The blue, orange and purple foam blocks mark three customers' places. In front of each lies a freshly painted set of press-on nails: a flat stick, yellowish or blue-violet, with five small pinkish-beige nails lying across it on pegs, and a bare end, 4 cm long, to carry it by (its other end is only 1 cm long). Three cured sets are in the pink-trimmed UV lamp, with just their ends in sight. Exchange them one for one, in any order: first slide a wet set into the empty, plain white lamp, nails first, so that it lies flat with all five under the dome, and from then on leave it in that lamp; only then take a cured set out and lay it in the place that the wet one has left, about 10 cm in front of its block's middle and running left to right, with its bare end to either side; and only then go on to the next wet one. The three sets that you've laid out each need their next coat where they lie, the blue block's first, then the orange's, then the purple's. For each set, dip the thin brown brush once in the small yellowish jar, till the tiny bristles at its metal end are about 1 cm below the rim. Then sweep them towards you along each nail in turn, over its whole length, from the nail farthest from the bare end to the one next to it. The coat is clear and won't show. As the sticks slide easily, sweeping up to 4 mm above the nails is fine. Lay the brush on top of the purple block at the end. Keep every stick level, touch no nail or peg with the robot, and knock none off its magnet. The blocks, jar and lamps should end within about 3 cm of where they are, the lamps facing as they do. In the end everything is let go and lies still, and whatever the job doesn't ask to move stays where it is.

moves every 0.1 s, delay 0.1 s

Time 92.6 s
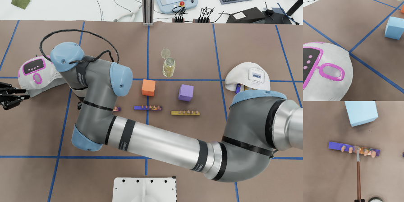C570 R454662292502598482599500516005 L369668317546580538563500423035

R501500482
R501499483
R490495501
R478491520
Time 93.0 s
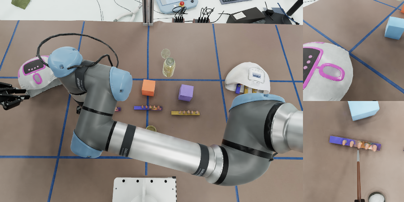C570 R454661289502598482599500516005 L369668317546580538563500423035

R481502525
R486511526
R493512513
R498510500
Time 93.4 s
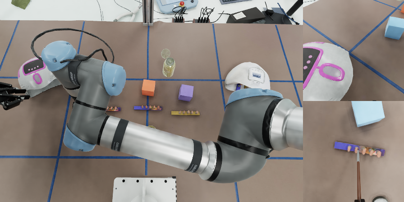C570 R450662294503598482599500516005 L369668317546580538563500423035

R499504491
R500501485
R500500482
R502501481
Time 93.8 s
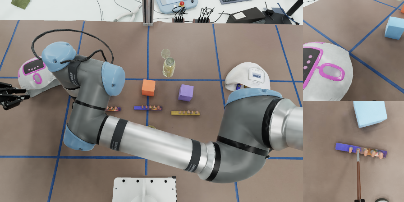C570 R449662292502598482599500516005 L369668317546580538563500423035

R502500482
R501499482
R489495501
R477491519
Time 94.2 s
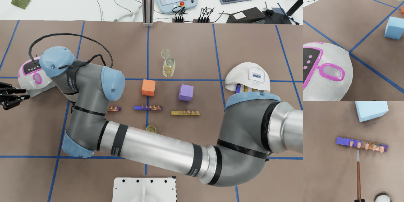C570 R449661289502598482599500516005 L369668317546580538563500423035

R480502525
R486511526
R493512513
R498510500
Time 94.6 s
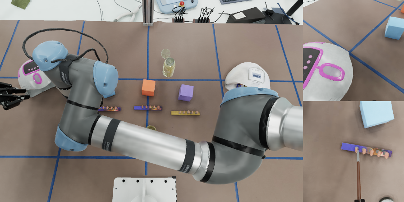C570 R445662294503598482599500516005 L369668317546580538563500423035

R500504491
R500500486
R500500482
R502501481
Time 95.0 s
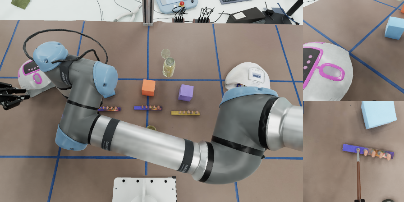C570 R444662293502598482599500516005 L369668317546580538563500423035

R502501482
R502502482
R502495487
R502489491
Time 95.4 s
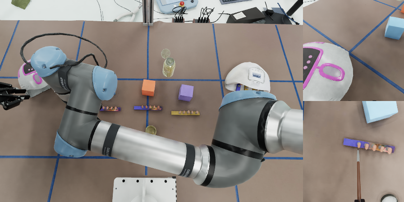C570 R444661289502598482599500516005 L369668317546580538563500423035

R501490495
R501493497
R501496498
R500498499
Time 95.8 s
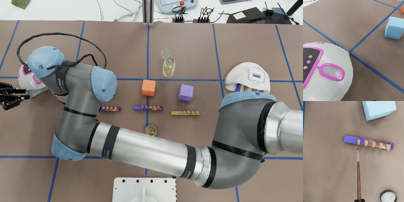C570 R445659288503598482599500516005 L369668317546580538563500423035

hold
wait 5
R506493498
R511486496
R529480489
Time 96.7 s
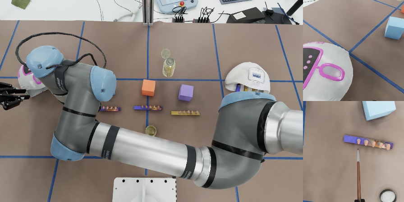C570 R445657287503598482599500517005 L369668317546580538563500423035

R547479484
R568480478
R583483473
R594487469
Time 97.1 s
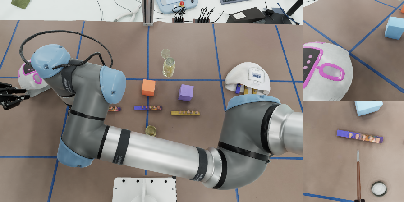C570 R456652283503598482599500517005 L369668317546580538563500423035

R601491466
R604495465
R605498463
R602502464
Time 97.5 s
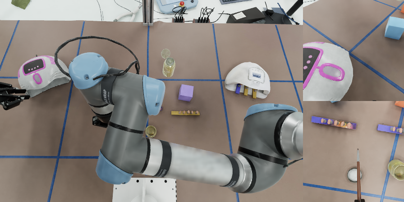C570 R479650275502598482599501517005 L369668317546580538563500423035

R597505466
R580510472
R564514478
R542524485
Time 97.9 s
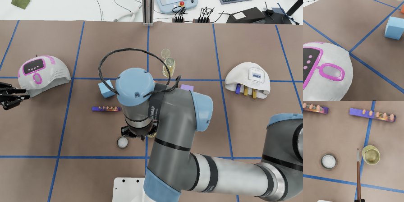C570 R501651267502598482599500517005 L369668317546580538563500423035

R526532491
R514534495
R508534497
R505526499
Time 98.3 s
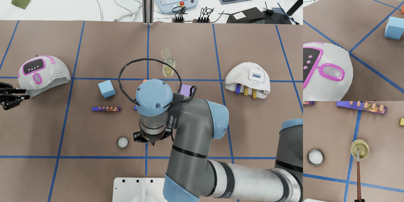C570 R506658265502598482599501517005 L369668317546580538563500423035

R503517499
R503510499
R502506500
R502492500
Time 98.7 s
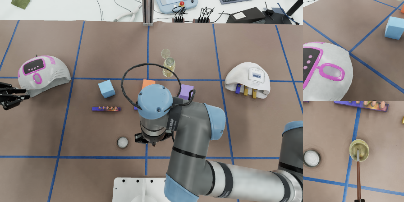C570 R507661265502598482599501517005 L369668317546580538563500423035

R502479500
R506470511
R507462523
R515471547
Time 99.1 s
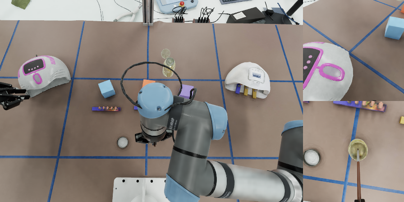C570 R507657266503598482599500517005 L369668317546580538563500423035

R521481568
R524497581
R527511588
R522523573
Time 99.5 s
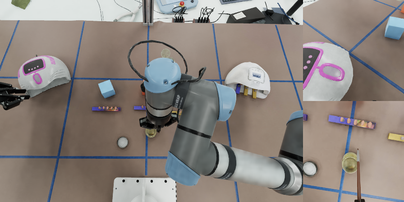C570 R512653281503598482599500517005 L369668317546580538563500423035

R518531557
R512527537
R509520522
R505512512
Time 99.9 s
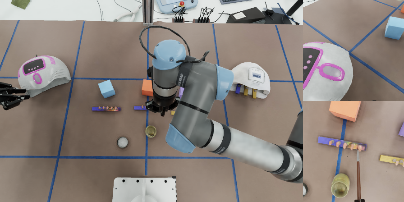C570 R516660294503598482599500517005 L369668317546580538563500423035

R504506506
R502503503
R502501502
R502501501
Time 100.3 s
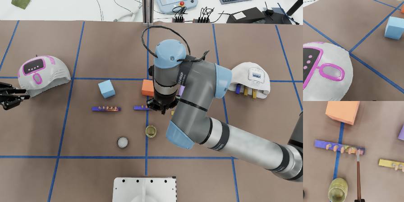C570 R517661296503598482599500517005 L369668317546580538563500423035

hold
hold
hold
hold
